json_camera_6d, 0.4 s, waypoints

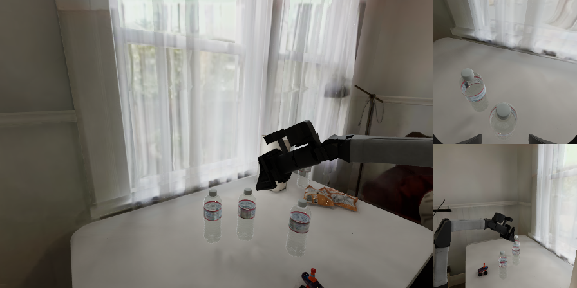R 156 133 685, -66 34 67, 64 -21 74, 63. Camera 551, 1 -96 -28
{"arm": {"position": [0.156, 0.133, 0.685], "rotation": [-0.398, -0.914, 0.080, 0.640, -0.214, 0.738], "gripper": 0.063}}

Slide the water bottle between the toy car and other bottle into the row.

{"arm": {"position": [0.108, 0.163, 0.731], "rotation": [-0.400, -0.913, 0.078, 0.634, -0.214, 0.743], "gripper": 0.056}}
